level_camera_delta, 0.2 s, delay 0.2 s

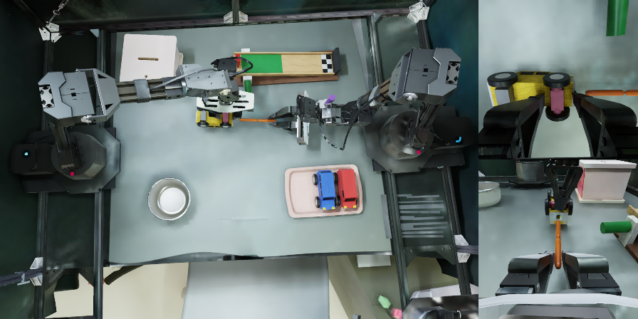R 96 993 296, -94 34 4, 4 -1 100, 7. L -38 970 303, 1 100 -1, 100 -1 -3, 33. Camera 1029, 0 98 18, 100 0 0

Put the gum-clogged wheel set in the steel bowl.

R500500500500500500493 L499501500500500500467
